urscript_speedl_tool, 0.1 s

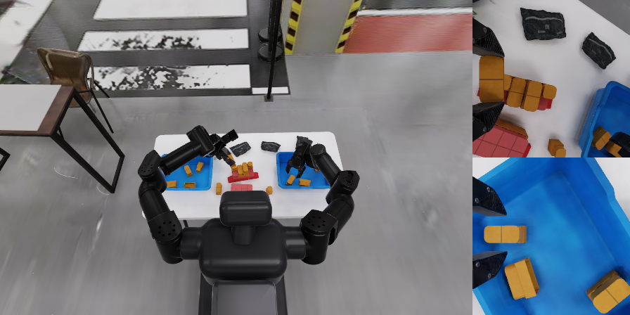R 302 1345 699, 0 100 1, 86 0 -50, 46. L -55 1238 740, 40 90 17, 39 0 -92, 56. Camera 1437, -2 86 52, 100 2 0

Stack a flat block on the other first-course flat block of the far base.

speedl(in_tool([0.000, 0.000, 0.000, 0.00, 0.00, 0.00]), a=5) # right
rq_move(140) # right
speedl(in_tool([0.084, 0.068, 0.059, -0.16, -0.02, 0.49]), a=5) # left
rq_move(219) # left
